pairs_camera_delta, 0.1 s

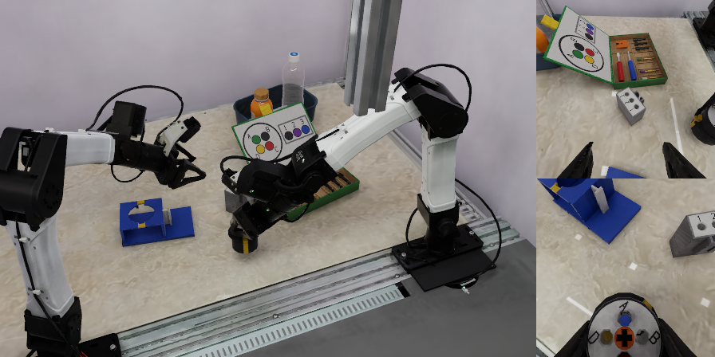R -50 97 1165, -53 39 75, 62 -43 66, 56. L -162 -25 1213, 76 17 62, 44 58 -69, 59. Camera 909, -1 -77 -64

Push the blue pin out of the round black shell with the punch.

R: position x=-6 y=+1 z=+11 rotation rx=+7.4 ry=-0.6 rz=+1.2 grip=-41 | L: position x=+0 y=+3 z=+3 rotation rx=-0.7 ry=-0.3 rz=+0.2 grip=+1
